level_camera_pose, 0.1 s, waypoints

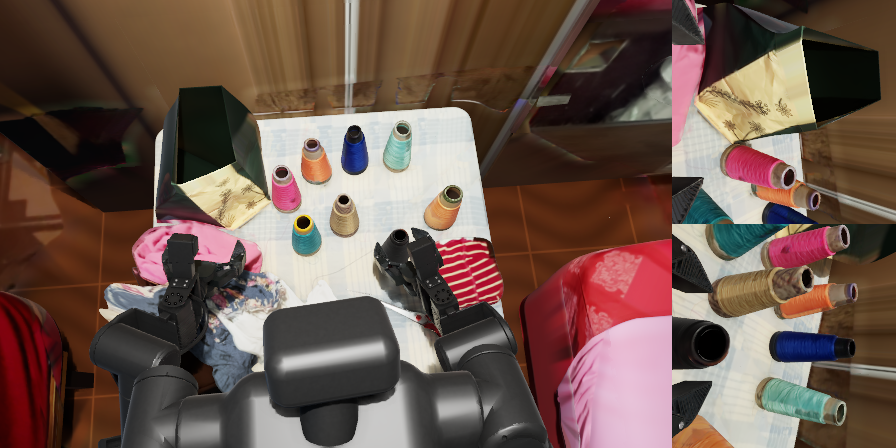R 119 1185 340, -32 59 74, 92 0 40, 80. L -266 1100 318, 7 62 78, 100 0 -9, 108. Camera 1331, -1 95 30, 100 1 0
R530796335468559574592500540080 L434775329507562578600500491108

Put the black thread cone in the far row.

R530796335468559574592500540040
